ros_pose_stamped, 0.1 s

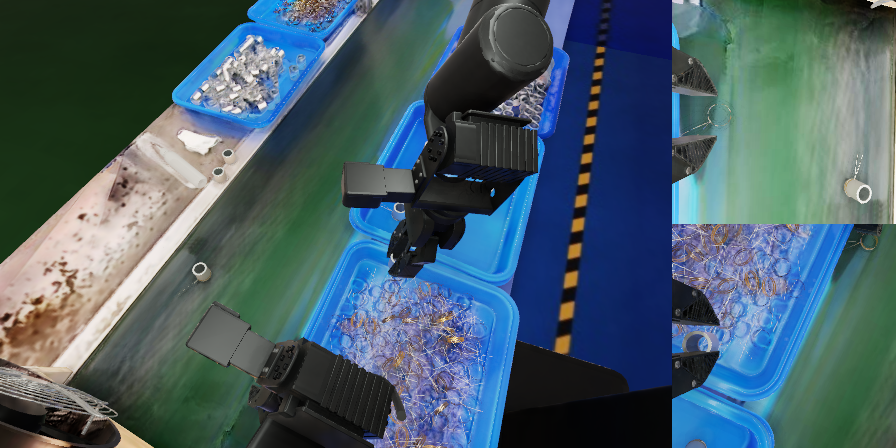R 276 -118 95, 17 9 -98, 36 -93 -2, 24. L 400 102 48, 43 -4 -90, -8 -100 0, 38. Camera 282 142 596, 18 -49 -85, -94 -34 0
right_pose: {position: {x: 0.2760, y: -0.1176, z: 0.0950}, orientation: {x: -0.979, y: -0.179, z: -0.092, w: 0.027}}
right_gripper: {position: 0.0245}
left_pose: {position: {x: 0.4005, y: 0.1018, z: 0.0485}, orientation: {x: 0.975, y: -0.040, z: 0.220, w: 0.009}}
left_gripper: {position: 0.0384}

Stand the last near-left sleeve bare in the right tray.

right_pose: {position: {x: 0.2560, y: -0.1477, z: 0.0950}, orientation: {x: -0.973, y: -0.209, z: -0.090, w: 0.029}}
right_gripper: {position: 0.0142}
left_pose: {position: {x: 0.4004, y: 0.1017, z: 0.0484}, orientation: {x: 0.975, y: -0.040, z: 0.220, w: 0.009}}
left_gripper: {position: 0.0397}
